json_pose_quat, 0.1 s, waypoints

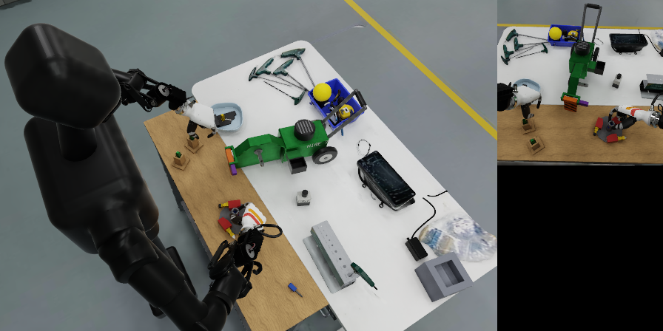R 307 -89 56, -32 81 -49, 95 28 -15, 24, tips -40 128 184, -44 174 203, -47 126 145, -65 132 133, -87 137 128. L 338 209 96, -20 -27 -94, 95 -30 -11, 30, tips 36 106 196, 39 171 208, 41 119 149, 61 124 139, 84 127 136. Camera 92 -569 1270, 24 44 -86, 87 -49 0
{"right": {"position": [0.307, -0.089, 0.056], "rotation": [0.442, -0.544, -0.668, -0.248], "gripper": 0.024, "thumb": [-0.040, 0.128, 0.184], "index": [-0.044, 0.174, 0.203], "middle": [-0.047, 0.126, 0.145], "ring": [-0.065, 0.132, 0.133], "little": [-0.087, 0.137, 0.128]}, "left": {"position": [0.338, 0.209, 0.096], "rotation": [0.051, 0.790, 0.588, -0.164], "gripper": 0.030, "thumb": [0.036, 0.106, 0.196], "index": [0.039, 0.171, 0.208], "middle": [0.041, 0.119, 0.149], "ring": [0.061, 0.124, 0.139], "little": [0.084, 0.127, 0.136]}}

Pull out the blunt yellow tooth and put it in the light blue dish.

{"right": {"position": [0.317, -0.087, 0.059], "rotation": [0.449, -0.510, -0.698, -0.226], "gripper": 0.000}, "left": {"position": [0.318, 0.190, 0.097], "rotation": [0.047, 0.822, 0.547, -0.156], "thumb": [0.036, 0.107, 0.196], "index": [0.039, 0.170, 0.208]}}
